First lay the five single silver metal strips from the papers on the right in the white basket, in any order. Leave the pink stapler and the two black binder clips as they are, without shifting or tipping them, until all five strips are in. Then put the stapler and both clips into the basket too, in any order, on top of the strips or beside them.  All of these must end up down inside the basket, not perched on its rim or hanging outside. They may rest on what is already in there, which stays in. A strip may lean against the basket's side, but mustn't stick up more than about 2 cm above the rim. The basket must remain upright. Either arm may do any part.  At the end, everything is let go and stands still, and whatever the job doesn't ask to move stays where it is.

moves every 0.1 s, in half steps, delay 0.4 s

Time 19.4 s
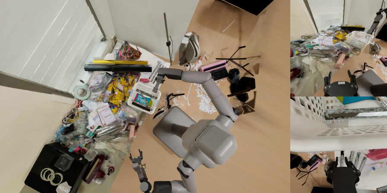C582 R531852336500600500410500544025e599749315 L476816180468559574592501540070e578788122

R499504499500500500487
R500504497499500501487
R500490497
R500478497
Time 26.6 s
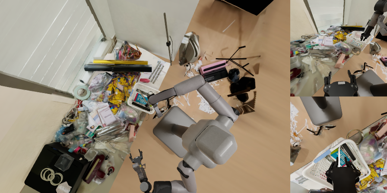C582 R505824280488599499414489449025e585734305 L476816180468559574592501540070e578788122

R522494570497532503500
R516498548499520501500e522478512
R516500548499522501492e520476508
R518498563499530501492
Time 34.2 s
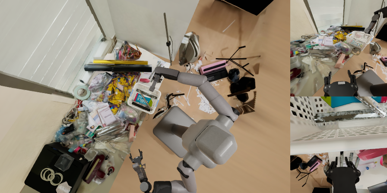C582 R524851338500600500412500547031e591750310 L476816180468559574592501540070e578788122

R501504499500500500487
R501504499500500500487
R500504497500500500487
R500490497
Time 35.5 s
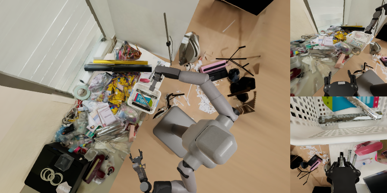C582 R524844338500600500411500547014e594744312 L476816180468559574592501540070e578788122

R492406476501488501490
R483384474502484504490
R485390472503484503490
R480414463504478504490
R477434451504474504490
R478464441503470503490
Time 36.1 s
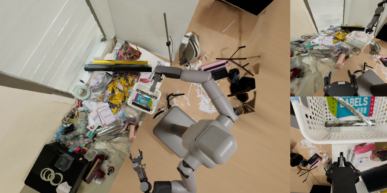C582 R524830333500600499409500540014e596737314 L476816180468559574592501540070e578788122

R474482434502466504490e485466484
R481494453500476503490e485470484
R484496458504476501490
R480498446504470504490
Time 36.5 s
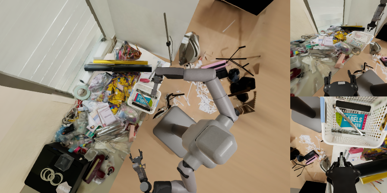C582 R520817325498600501404498527014e597728314 L476816180468559574592501540070e578788122

R483500448503476503490
R481498450501476501490
R477498440502468504490
R480500448502476504490e481478479
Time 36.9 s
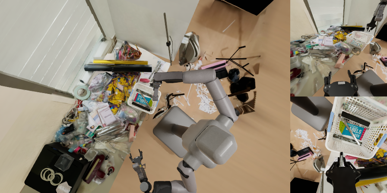C582 R516816315496600502400496507014e595724311 L476816180468559574592501540070e578788122

R484500450500476503490e479478478
R480498446503468503490
R484498452503476503490
R481500450502476504490
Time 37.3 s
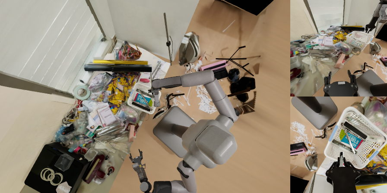C582 R512816302493600501401493487014e591722308 L476816180468559574592501540070e578788122

R477498440502470504490
R481500447500476503490
R483510454500478503490
R483522451500474503490
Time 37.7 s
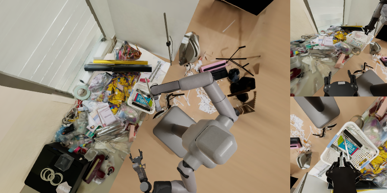C582 R509816293491600501405492469014e588719305 L476816180468559574592501540070e578788122

R487548458499482501490
R492568476499492501490
R500556492
R503556494e493552507
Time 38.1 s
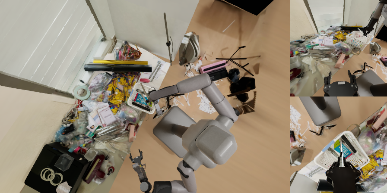C582 R505817283489599500413490452014e584721302 L476816180468559574592501540070e578788122

R499562499e495562509
R504568493
R503540494
R501532496
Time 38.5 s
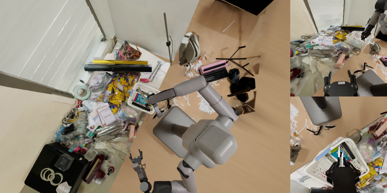C582 R504827280488599499415489448014e581726300 L476816180468559574592501540070e578788122

R499532499
R501536499e499540501
R500528500e503538503
R501524496
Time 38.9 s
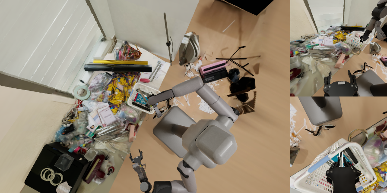C582 R504837280488599499415489449014e580735301 L476816180468559574592501540070e578788122

R501518499
R499516499
R499516499
R500516497e503524500
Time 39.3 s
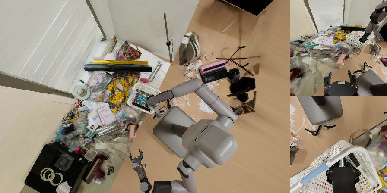C582 R504843280488599499415489448014e580740301 L476816180468559574592501540070e578788122

R501514499e504526501
R501510496499500499514
R500504500500500500512
R499502499500500500509
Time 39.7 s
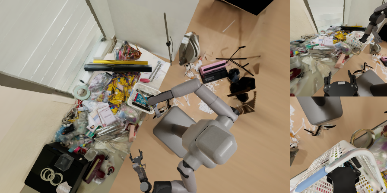C582 R504846280488599499415489448014e580743301 L476816180468559574592501540070e578788122

hold
hold
hold
hold
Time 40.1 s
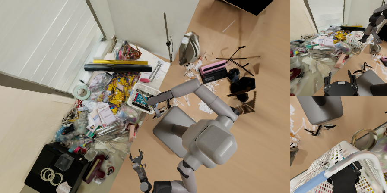C582 R504847280488599499415490448025e580745301 L476816180468559574592501540070e578788122

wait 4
R500452500
R500404500
R493378507
R495380512
R501402523500508503500
R504422534499514504500
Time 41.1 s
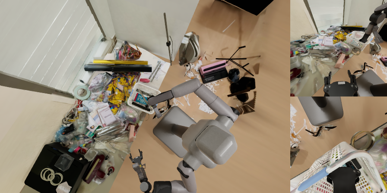C582 R505842279490599498415490448025e581742302 L476816180468559574592501540070e578788122

R515454555499522504491
R518474569497530506491
R515490549499520504494
R516496548499520504500
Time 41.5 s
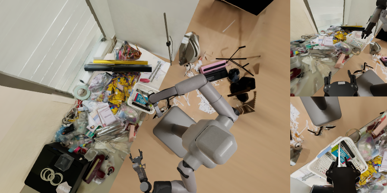C582 R505819282488599498413489453025e586731306 L476816180468559574592501540070e578788122

R522500559497528503500e533482517
R519500556497524503500e527480515
R518498560502524504493
R522498564499528504493
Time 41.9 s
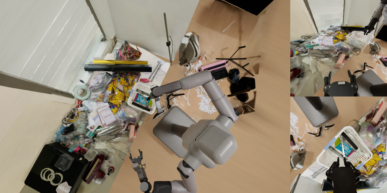C582 R508816292485599499407485468016e593728311 L476816180468559574592501540070e578788122

R519500556497524503500
R518500555499524504500
R521500563500528506500
R520500554500524503500
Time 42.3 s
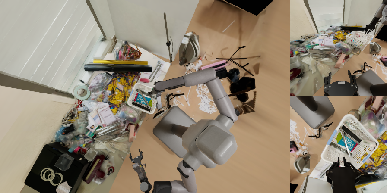C582 R512816302483598500403483484012e598726314 L476816180468559574592501540070e578788122

R519500553499524504491
R521500563499530504491
R520500554500524503500
R518508555499522504500
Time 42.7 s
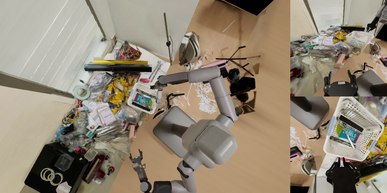C582 R515816314480598503402480502009e605727317 L476816180468559574592501540070e578788122

R518516563499524504500
R518516555500520503500
R512526546500516503500
R509538555500516503500
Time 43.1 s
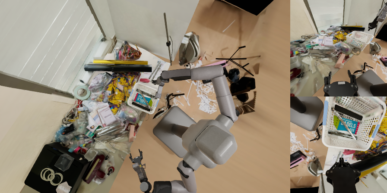C582 R519816324478597506404477519000e610728319 L476816180468559574592501540070e578788122

R513536550500514500500
R509542544500512500500
R503550547500510503500
R504558545500508500500
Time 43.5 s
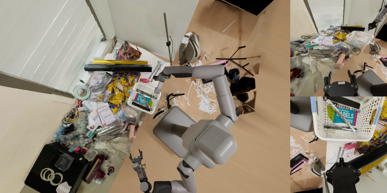C582 R521821336476597509409474533000e612731321 L476816180468559574592501540070e578788122

R504558545500508500500
R502558545500508500500
R504554542500508500500
R502536527
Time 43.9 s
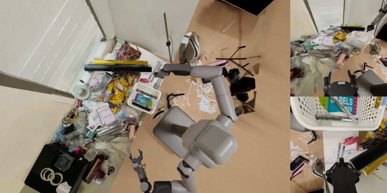C582 R521828344475596511412473538000e611736321 L476816180468559574592501540070e578788122

R502530521500504500500
R501528523
R502526521500504500500
R501522517
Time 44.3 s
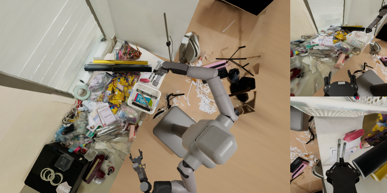C582 R522838353475596512414473542000e607743319 L476816180468559574592501540070e578788122

R499518513500504500500
R499514510
R499510510
R499510510
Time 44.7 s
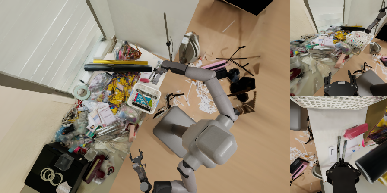C582 R522843357476596512415473544000e604746318 L476816180468559574592501540070e578788122

R499512510
R499512507500502500500
R500508506
hold
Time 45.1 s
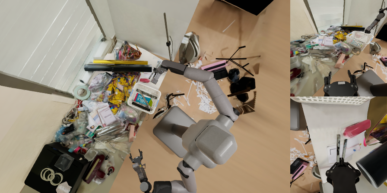C582 R522846359476596513415473546000e602749316 L476816180468559574592501540070e578788122

hold
hold
hold
R499510499499500499500
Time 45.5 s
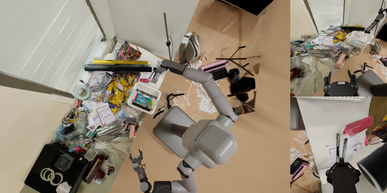C582 R522848361476596513416473546000e601751315 L476816180468559574592501540070e578788122

R499520499497500494500
R504528496497500492500
R507530496
R512520492498496496500
R522518488496488493500
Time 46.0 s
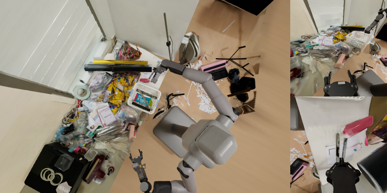C582 R522850361477597512415475546000e599752314 L476816180468559574592501540070e578788122

R526516483496486493500
R529518486498488493500
R526494489500492494500
R521472492500496494500
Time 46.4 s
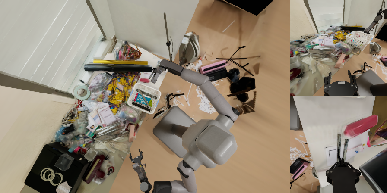C582 R521851360478597510413476544000e597754313 L476816180468559574592501540070e578788122

R511476500
R502486507
R503498503
R503498503
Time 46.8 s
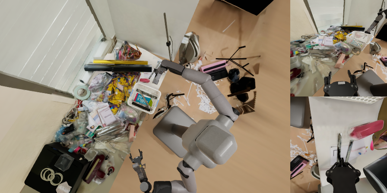C582 R525850358481598507410479539000e599752314 L476816180468559574592501540070e578788122

R503498503
R503500503
R503500503
R504500504
R504500504
R503500503
R503500503
R504500504
R504500504
R504500504
R503500503
R503500503
R503500503
R503500503
R503500503
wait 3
R493498475498502496531
R485498448496504493531
R475496430496500493523
R473496429496500493506
R473496429496502493500
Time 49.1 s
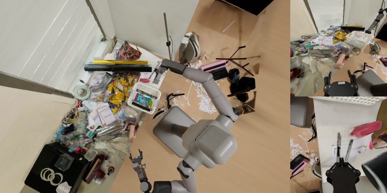C582 R525848358482598508410480539004e600750315 L476816180468559574592501540070e578788122

R475496430496502493500
R481496455
R489506482
R496516496
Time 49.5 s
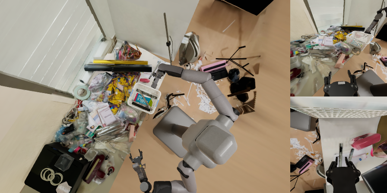C582 R523848346488599506410486542030e598748314 L476816180468559574592501540070e578788122

R497520494
R497518494
R497514497497500500485
R497512497500500500485
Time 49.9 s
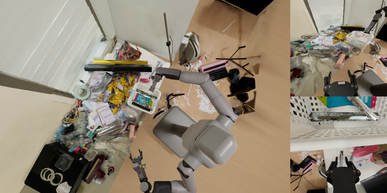C582 R520848340490599505410489543031e595748313 L476816180468559574592501540070e578788122

R497508494500500500475
R497504492500498500482
R497504494500498500487
R498504496499498501487
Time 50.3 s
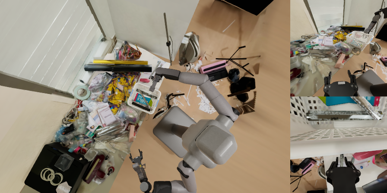C582 R520851340491599504410490543022e594750312 L476816180468559574592501540070e578788122

R500504494499500501487
R501490496
R501478496
R497458497
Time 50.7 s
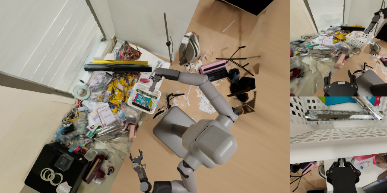C582 R520852340490599505410489543014e594751312 L476816180468559574592501540070e578788122

R496446499
R494462500
R494486500
R498500496
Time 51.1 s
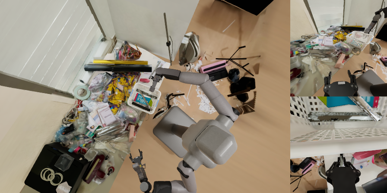C582 R520848339491599504410490543014e595748313 L476816180468559574592501540070e578788122

R498500496
R498500496
R498500496
R498500496
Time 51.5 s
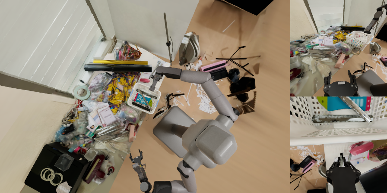C582 R520843339490599505410489543014e597745314 L476816180468559574592501540070e578788122

R498500496
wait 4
R498454487500494500490
R495410476501488499490
R486388474501484501490
R485392472501484501490
R486414462503480500490
R483432451503474503490
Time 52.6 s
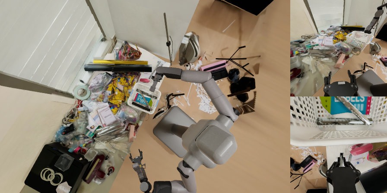C582 R520836336491600503409491540014e598741315 L476816180468559574592501540070e578788122

R482462440503470503490
R482480434503468500490
R487494452501478499490
R485496451503478500490e481476485
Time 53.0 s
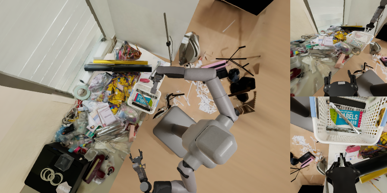C582 R518820329490600503405490528014e600732316 L476816180468559574592501540070e578788122

R484498441503472500490e480474484
R487498450503474500490
R487498450503476500490
R485500440503472500490
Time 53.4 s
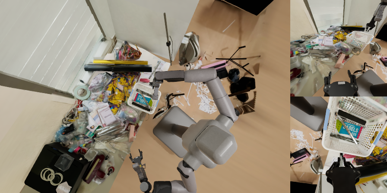C582 R515816318490599502401489510014e598728314 L476816180468559574592501540070e578788122

R487500447503476500490
R485498448501476501490
R481498438501470501490e474480475
R484498447501476501490e475478477
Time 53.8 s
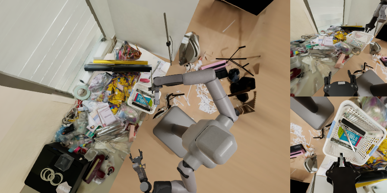C582 R512816305490599501401490489014e594725311 L476816180468559574592501540070e578788122

R488498451504476501490
R487500441504470501490
R487500447503474500490
R487510452501478501490
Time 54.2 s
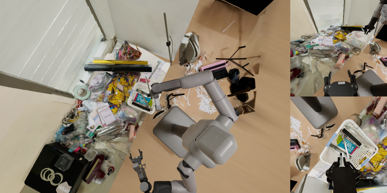C582 R509816294489599500405489472014e590723308 L476816180468559574592501540070e578788122

R484522452501478501490
R491550459501482499490
R495568476500490500490
R501554493
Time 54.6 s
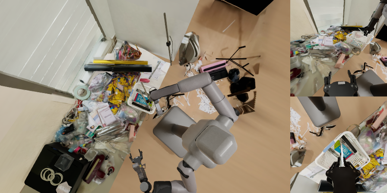C582 R506816284488599500411489456014e586722304 L476816180468559574592501540070e578788122

R503554497
R499560499e493552502
R504564498e494558503
R503540494
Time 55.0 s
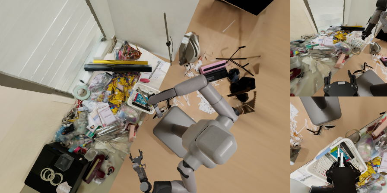C582 R505825279488599498415489449014e582726302 L476816180468559574592501540070e578788122

R501530499
R497530500
R501532499
R500526500e500532500
